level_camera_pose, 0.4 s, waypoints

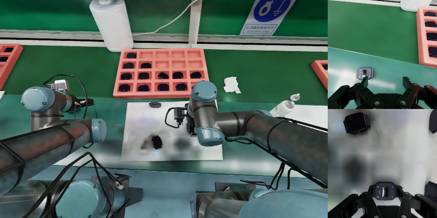R 117 727 271, 0 100 0, -1 0 100, 61. L -411 676 366, -11 90 41, 99 4 17, 88. Camera 745, -2 89 45, 100 2 0
R529682318500600500499500600061 L397669342489590541599504517088

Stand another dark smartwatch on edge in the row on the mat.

R529682318500600500499500600050 L379677340487576563598500520088
